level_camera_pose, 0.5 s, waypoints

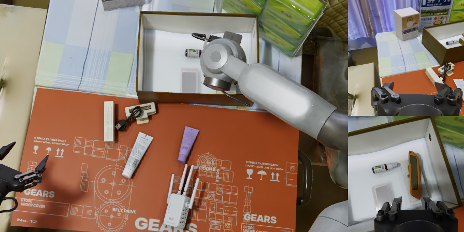R 128 1198 434, 7 97 24, 97 0 -26, 44. L -348 1107 212, 30 60 74, 93 0 -38, 89. Camera 1329, 0 97 26, 100 0 0
R532800359507597524597500474044 L413777303530560574593500462089

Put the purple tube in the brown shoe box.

R516799329507597524596500472050
